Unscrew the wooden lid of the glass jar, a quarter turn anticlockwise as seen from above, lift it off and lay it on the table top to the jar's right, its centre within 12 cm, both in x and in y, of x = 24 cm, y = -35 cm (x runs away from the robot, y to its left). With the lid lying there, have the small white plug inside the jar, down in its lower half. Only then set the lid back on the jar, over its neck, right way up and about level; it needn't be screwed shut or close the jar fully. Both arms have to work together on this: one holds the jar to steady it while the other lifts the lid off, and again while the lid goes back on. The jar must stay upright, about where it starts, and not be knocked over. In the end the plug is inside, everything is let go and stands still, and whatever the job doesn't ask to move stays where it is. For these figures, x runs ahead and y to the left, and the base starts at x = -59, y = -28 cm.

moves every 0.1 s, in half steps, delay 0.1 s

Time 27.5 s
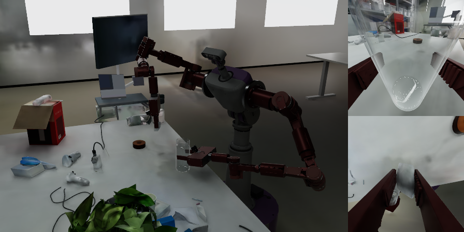C520 R480671667509599492507508599024e453590761 L511703650417518553554500584076e654687565 E500540

R600498444511516485490
R587508452503508492490
R581514453
R579516453
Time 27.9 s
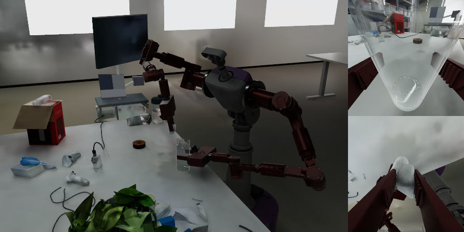C520 R500671656517598497519500598024e460592744 L511703650417518553554500584076e655687565 E500540

R559512466
R541508478
R520504490
R505500496
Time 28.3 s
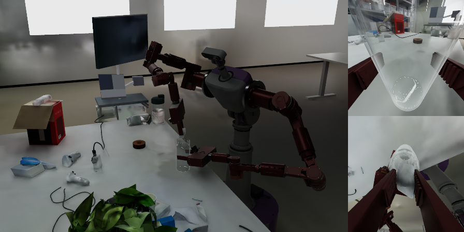C520 R512674649518598497518499598024e466593736 L511703650417518553554500584076e655687565 E500540

hold
hold
R503512500
R504524498500498500490
R501532498
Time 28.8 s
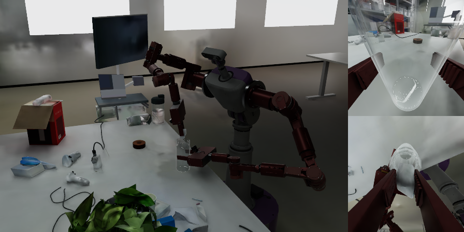C520 R512675649519598497518500598024e466594735 L511703650417518553554500584076e655687565 E500540

R501534498
R501532498
R502530501
R500528500
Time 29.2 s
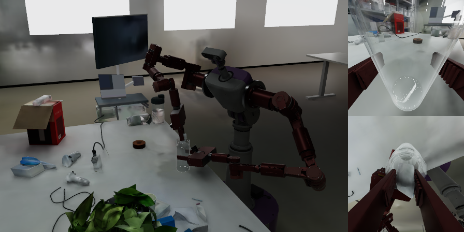C520 R513681648519598497518500598024e465597734 L511703650417518553554500584076e655687565 E500540

R500524500
R500512500501500498514
R500504500501500498511
hold
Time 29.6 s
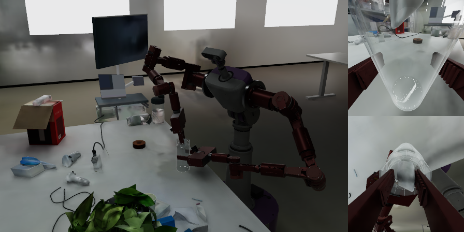C520 R513686648519598497518499598033e465599734 L511703650417518553554500584076e655687565 E500540

hold
hold
hold
hold
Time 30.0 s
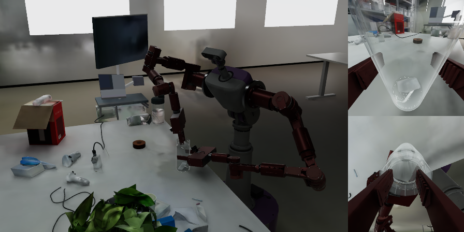C520 R513686648519598497518499598035e465599734 L511703650417518553554500584076e655687565 E500540

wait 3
R500484500
R500470500
R496444505
R494420508499500502500
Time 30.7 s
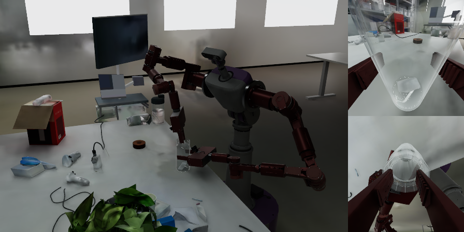C520 R513682648519598498517499598035e465597735 L511703650417518553554500584076e655687565 E500540

R461442541500500507540
R430476573500500510540
R416494587502500511535
R409502594502500511516
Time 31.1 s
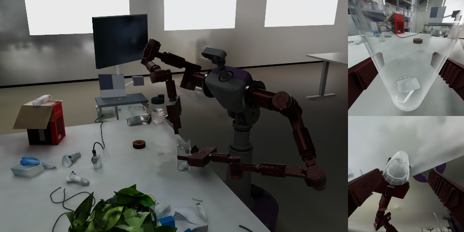C520 R504672658515599498517500599080e461590745 L511703649417518553554500584076e655687566 E500540

R407504596502500511505
R407504596502502511500
R409512594502502511500
R410520593500500510500
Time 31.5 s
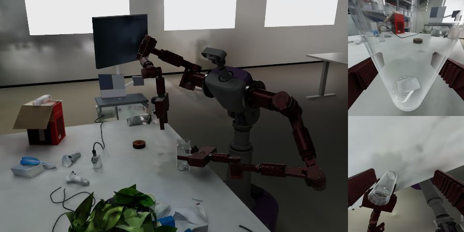C520 R485674678506600499516500599091e453587764 L511703649417518553553500584076e655687566 E500540

R413536592501500508500
R416548587501502506500
R424568580
R429580577500502503500e483526574
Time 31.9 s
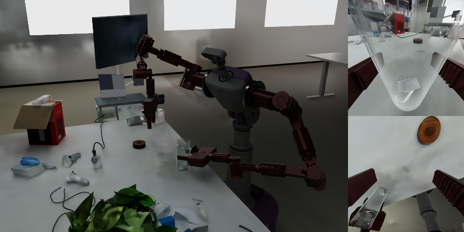C520 R466682697500600500516500599091e448589784 L511703649417518553553500584076e655687566 E500540

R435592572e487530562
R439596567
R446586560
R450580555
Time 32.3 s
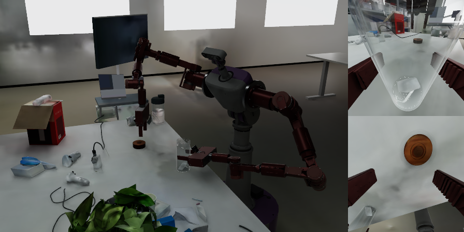C520 R453701712499600500517500599091e444596797 L511703649417518553554500584076e655687566 E500540

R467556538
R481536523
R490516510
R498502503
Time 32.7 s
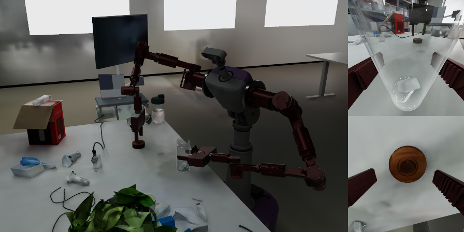C520 R446711719499600501517499599091e443601802 L511703649417518553554500584076e655687566 E500540

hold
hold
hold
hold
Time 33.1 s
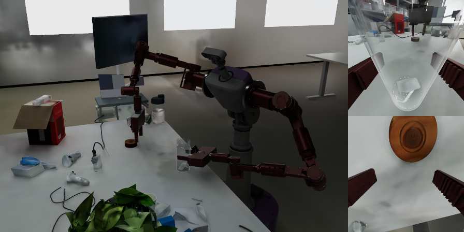C520 R446711719500600501517500599091e443601803 L511703649417518553554500584076e655687566 E500540

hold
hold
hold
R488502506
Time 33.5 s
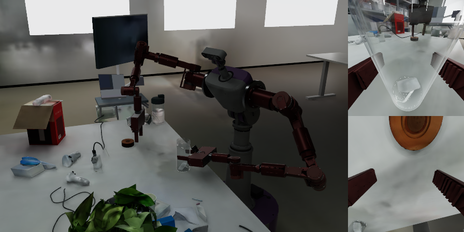C520 R446711719500600501517500599091e443601803 L511703649417518553554500584076e655687566 E500540

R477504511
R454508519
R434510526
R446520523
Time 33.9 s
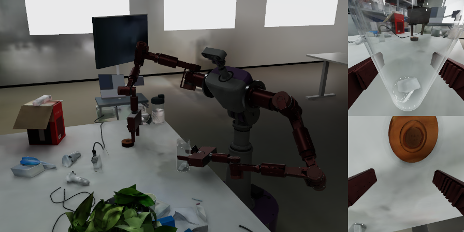C520 R439712721499600500516500599091e443603805 L511703649417518553554500584076e655687566 E500540

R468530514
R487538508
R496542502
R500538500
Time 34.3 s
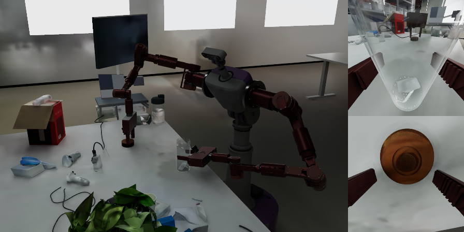C520 R433719724500600500517500599091e442606807 L511703649417518553554500584076e655687566 E500540

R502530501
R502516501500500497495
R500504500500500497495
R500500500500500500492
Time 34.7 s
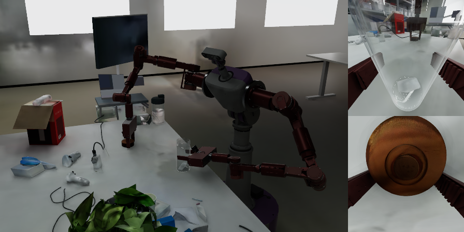C520 R432724725500600500517500599088e441609806 L511703649417518553554500584076e655687566 E500540

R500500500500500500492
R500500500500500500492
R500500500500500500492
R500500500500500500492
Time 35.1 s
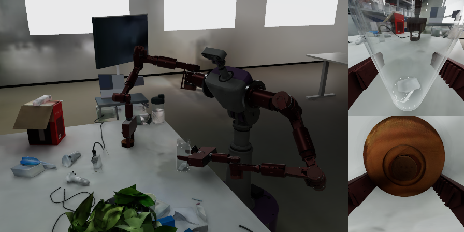C520 R432724725500600501517499599078e441609806 L511703649417518553554500584076e655687566 E500540

R500500500500500500495
R500500500500500500495
R500500500500500500506
hold
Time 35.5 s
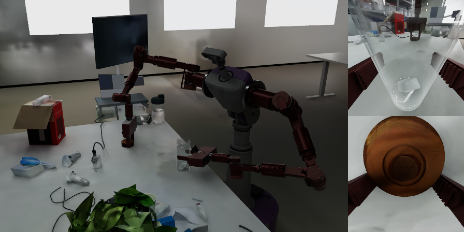C520 R432724725500600501517499599077e441609806 L511703649417518553554500584076e655687566 E500540

hold
hold
R500486500
R500472500
R514444488500496500500
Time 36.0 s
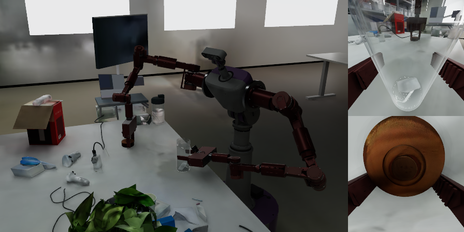C520 R432724725500600501517499599077e441609806 L511703649417518553554500584076e655687566 E500540

R527420473499490502500
R541406458499484502500
R551404451500480500500
R556398444500480500500
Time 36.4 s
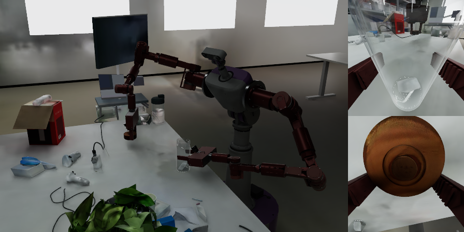C520 R439706719500600500509500600077e443601804 L511703649417518553554500584076e655687565 E500540

R556398444499480502500
R558406441499478502500
R566410437500478500500
R576430429500478500500
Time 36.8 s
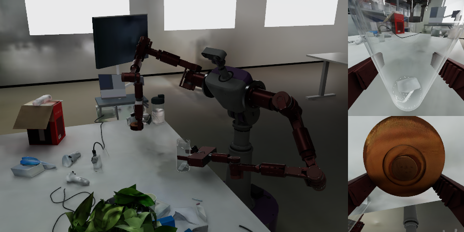C520 R452686706500600500493500600077e446592794 L511703649417518553554500584076e655687565 E500540

R582446421499478502500
R589470416502480501500
R591486413502482501500
R594498412500482500500
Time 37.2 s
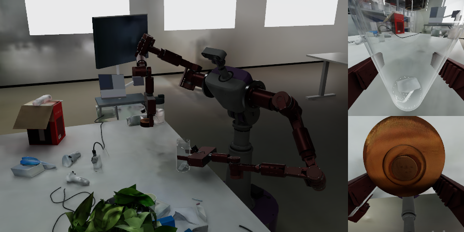C520 R469676689499600500478500598077e450587777 L511703650417518553554500584076e655687565 E500540

R594502412500482500500
R594504412500482500500
R594504412500482500500
R594504412500482500500
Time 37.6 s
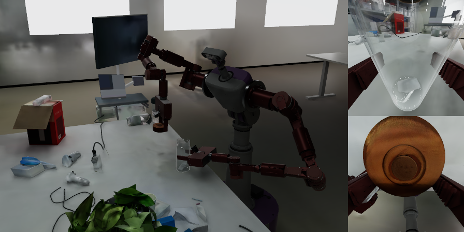C520 R488676671499600500466500594077e458587755 L511703650417518553554500584076e655687565 E500540

R595506414500480500500e564504398
R585506424500482500500e563506410
R575504431500486500500
R553502452500490500500
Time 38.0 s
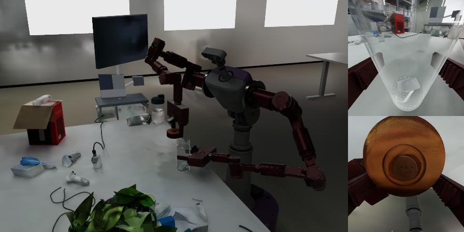C520 R507677654499600500454500589077e469588736 L511703650417518553554500584076e655687565 E500540

R530502472
R515500486
R505500496
hold
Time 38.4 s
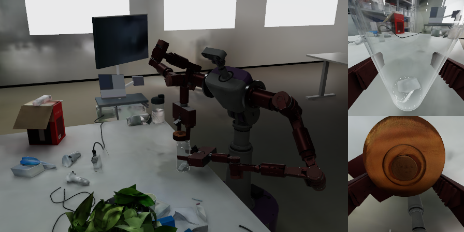C520 R513677648500600500451500587077e475590729 L511703650417518553554500584076e655687565 E500540

hold
R508504506
R516508512
R521514513501498498500
R519518511
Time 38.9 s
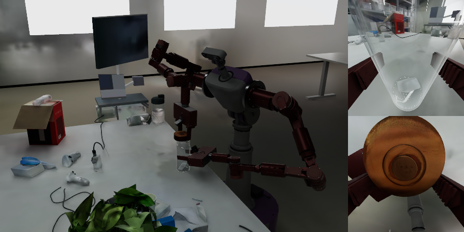C520 R515678650499600500451499587077e475590729 L511703650417518553554500584076e655687565 E500540

R510522507
R503524502
R500526500e491526491
R500526500e490528493
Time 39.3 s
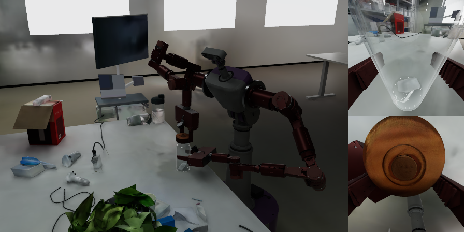C520 R517683651500600500451500587077e474592728 L511703650417518553554500584076e655687565 E500540

R500526500
R502522501
R502512501502500501514
R500502500500500500514
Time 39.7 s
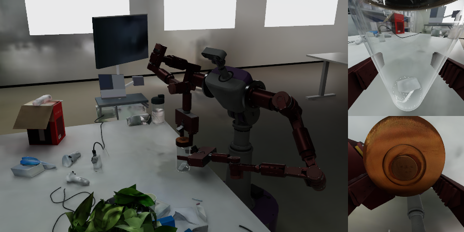C520 R517687651500600500450500587081e472595727 L511703649417518553554500584076e655687565 E500540

R500500500500500500506
hold
hold
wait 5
R500490500 L500500500500500500518
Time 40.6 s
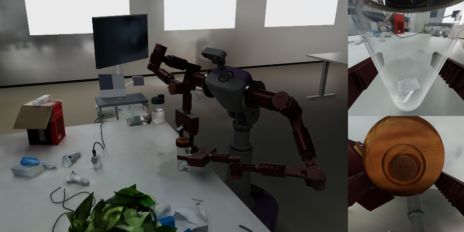C520 R517688651499600501450499587091e473595727 L511703649417518553554500584076e655687565 E500540

R500478500 L500500500500500500518
R500462500 L500500500500500500507
R500446500
R498440499 L510498493
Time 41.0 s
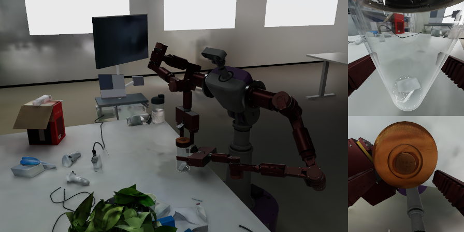C520 R518683651500600501450499587091e473593728 L511703649417518553554500584092e656687566 E500540

R498442499 L521498485
R501456498 L542496473
R500470500e499498502 L560494465
R500486500e494506501 L567494459
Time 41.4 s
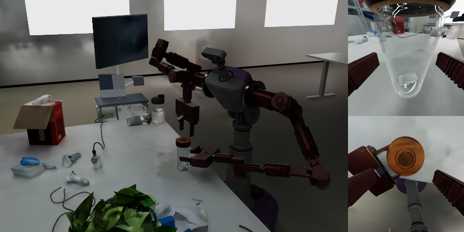C520 R518672651500600501451499587091e475589730 L517703646417518553554500584092e663687567 E500540

R498494499 L568496458
L549498469
L533500482
L516500492
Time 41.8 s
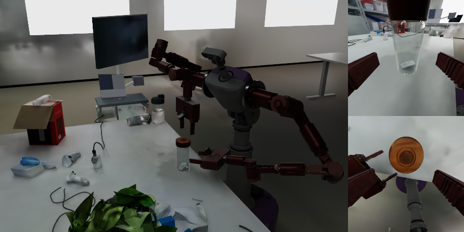C520 R518670651500600500450500587091e475589729 L529701638417518553553499585092e679685572 E500540

L504502498
hold
hold
hold
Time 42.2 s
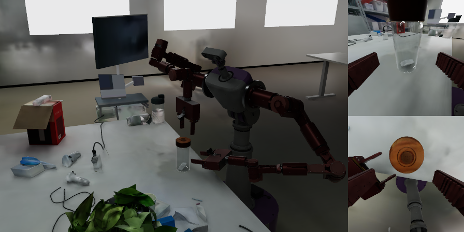C520 R518670651500600500450500587091e475589729 L530701638417518553553499585092e682685573 E500540

hold
hold
hold
hold
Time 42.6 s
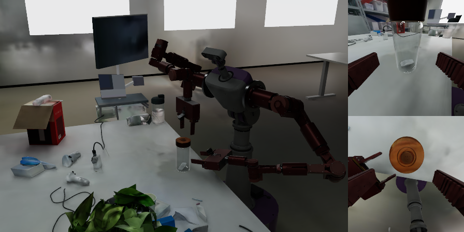C520 R518670651500600500450500587091e475589729 L530701638417518553553499585092e682685573 E500540

hold
hold
hold
hold
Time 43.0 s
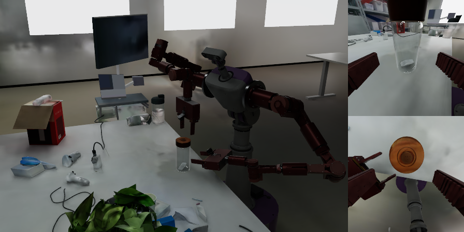C520 R518670651500600500450500587091e475589729 L530701638417518553553499585092e682685573 E500540

hold
hold
hold
hold
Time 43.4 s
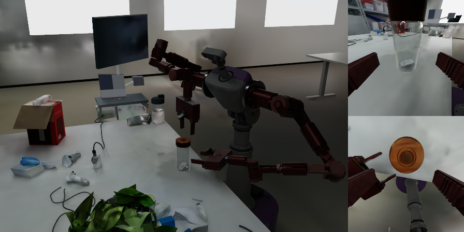C520 R518670651500600500450500587091e475589729 L530701638417518553553499585092e682685573 E500540

done
